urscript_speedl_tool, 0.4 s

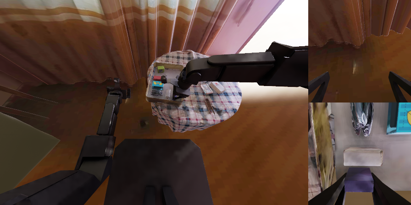R 114 385 267, -21 98 3, 16 0 99, 37. L -237 500 398, -8 51 86, 99 14 1, 99. Base. Camera 418, 0 87 50, 100 0 0

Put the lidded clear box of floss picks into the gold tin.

speedl(in_tool([-0.001, 0.002, 0.001, 0.00, 0.00, 0.00]), a=5) # right
rq_move(122) # right
speedl(in_tool([0.000, 0.000, 0.000, 0.00, 0.00, 0.00]), a=5) # left
rq_move(2) # left
set_base([0.000, 0.000, 0.000])
